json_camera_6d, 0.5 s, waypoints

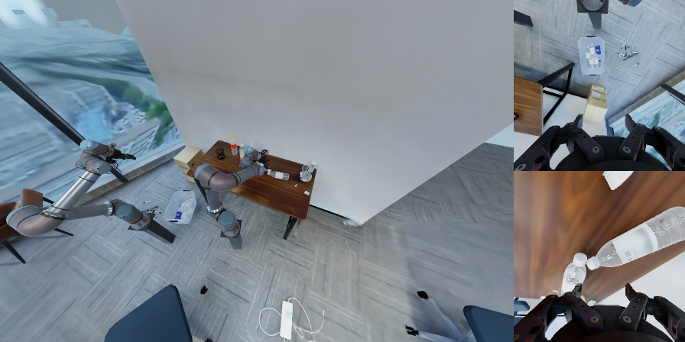R 125 -63 1399, 66 37 66, -13 -80 58, 88. L -1074 -104 1227, 4 20 98, -100 -4 5, 87. Camera 1125, 0 -65 -76
{"right": {"position": [0.125, -0.063, 1.399], "rotation": [-0.743, 0.468, 0.478, -0.134, -0.805, 0.578], "gripper": 0.088}, "left": {"position": [-1.074, -0.104, 1.227], "rotation": [-0.045, 0.979, -0.201, -0.998, -0.036, 0.048], "gripper": 0.087}}

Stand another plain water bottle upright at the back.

{"right": {"position": [0.200, 0.006, 1.362], "rotation": [-0.741, 0.273, 0.614, 0.250, -0.736, 0.629], "gripper": 0.087}, "left": {"position": [-1.074, -0.104, 1.227], "rotation": [-0.045, 0.979, -0.201, -0.998, -0.036, 0.048], "gripper": 0.087}}
